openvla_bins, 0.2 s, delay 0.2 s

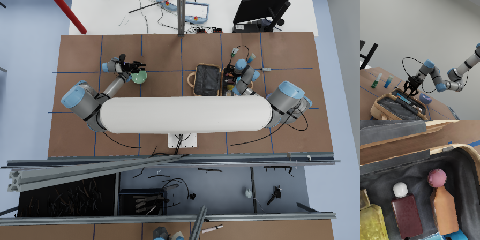R 505 -394 1628, 19 3 98, 35 -94 -3, 47. L -286 -423 1421, 100 -2 0, 1 77 -64, 57. Camera 1620, 0 -18 -98

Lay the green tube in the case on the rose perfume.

128 116 128 151 115 162 137 128 128 128 128 128 128 165
